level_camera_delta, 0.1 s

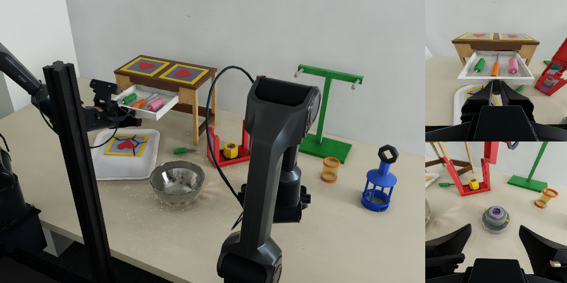R 143 656 778, 4 55 84, 100 1 -5, 99. L -231 552 991, 38 38 84, 91 1 -41, 16. Camera 706, 0 54 84, 100 0 0

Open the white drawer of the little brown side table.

R500500500500500500501 L498500496500501501492
